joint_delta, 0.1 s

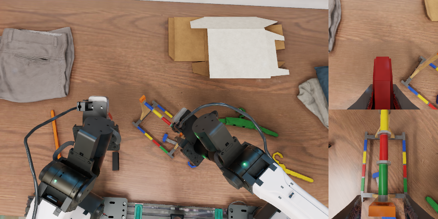R joints 48 69 46 -27 -4 -4, 212 -2 168, 39 51 -77, 80 -60 0, 41. L joints -25 42 44 -48 -20 -20, 229 209 223, 73 5 -68, 6 -100 -1, 16. Camera 48 39 921, 29 2 -96, 6 -100 0

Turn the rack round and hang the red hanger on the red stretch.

R500511497507500509501 L500500500500500500484
